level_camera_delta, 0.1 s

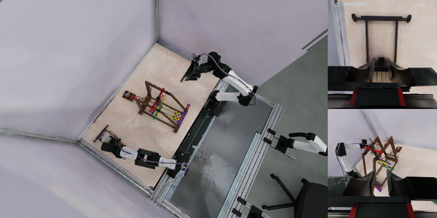R 151 932 494, -97 13 -22, -15 40 90, 33. L -406 1278 93, -58 70 42, 59 0 81, 38. Camera 1298, 1 96 28, 100 -1 0

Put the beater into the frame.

R500500500500500500501 L501501500500500500495
